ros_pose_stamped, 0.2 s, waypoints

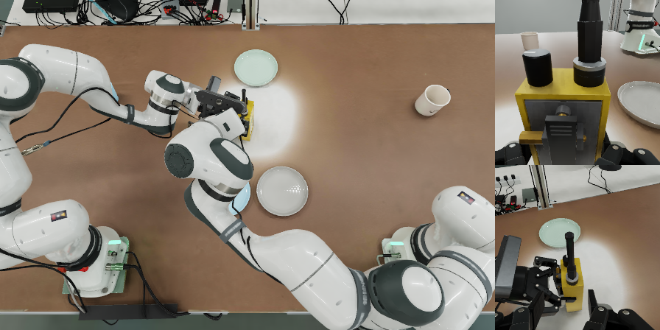R 353 66 286, 68 -26 -68, -34 -94 1, 53. L 447 34 108, -21 -90 -38, -97 23 0, 71. Camera -91 17 1055, 35 1 -94, 0 -100 -1
right_pose: {position: {x: 0.3531, y: 0.0662, z: 0.2864}, orientation: {x: 0.904, y: -0.156, z: 0.392, w: 0.075}}
right_gripper: {position: 0.0532}
left_pose: {position: {x: 0.4469, y: 0.0335, z: 0.1085}, orientation: {x: 0.517, y: -0.649, z: 0.346, w: 0.438}}
left_gripper: {position: 0.0714}

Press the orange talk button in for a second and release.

right_pose: {position: {x: 0.3532, y: 0.0661, z: 0.2864}, orientation: {x: 0.904, y: -0.155, z: 0.392, w: 0.075}}
right_gripper: {position: 0.0530}
left_gripper: {position: 0.0888}
